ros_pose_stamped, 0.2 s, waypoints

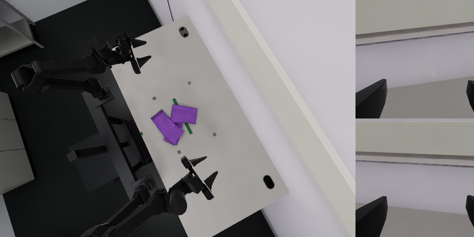R 378 -313 335, 99 14 -6, 15 -99 2, 74. L 368 302 321, 99 -14 -9, -15 -98 -9, 73. Camera 319 -130 879, 5 11 -99, 89 -46 0
right_pose: {position: {x: 0.3776, y: -0.3133, z: 0.3354}, orientation: {x: -0.726, y: -0.060, z: -0.684, w: 0.043}}
right_gripper: {position: 0.0740}
left_pose: {position: {x: 0.3683, y: 0.3024, z: 0.3214}, orientation: {x: 0.733, y: -0.087, z: 0.674, w: 0.018}}
left_gripper: {position: 0.0734}

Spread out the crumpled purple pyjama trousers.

right_pose: {position: {x: 0.3724, y: -0.3036, z: 0.3097}, orientation: {x: -0.747, y: -0.130, z: -0.648, w: 0.071}}
right_gripper: {position: 0.0661}
left_pose: {position: {x: 0.3644, y: 0.2804, z: 0.2988}, orientation: {x: 0.754, y: -0.152, z: 0.637, w: 0.051}}
left_gripper: {position: 0.0658}
